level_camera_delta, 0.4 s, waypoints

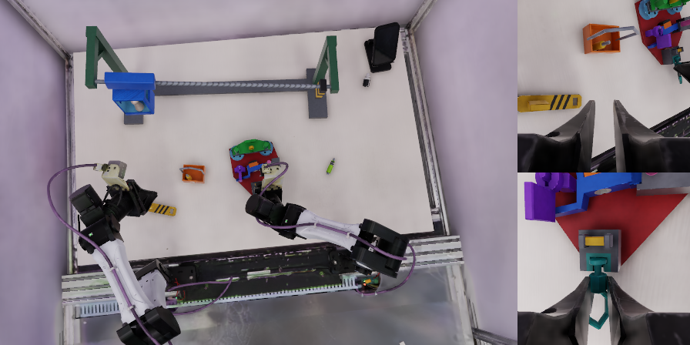R 15 1343 182, -27 75 61, 96 22 16, 17. L -290 1205 171, 42 61 67, 87 -48 -11, 17. Camera 1391, 1 98 19, 100 -1 0

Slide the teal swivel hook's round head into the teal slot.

R501512499499500498483 L500500500500500500501
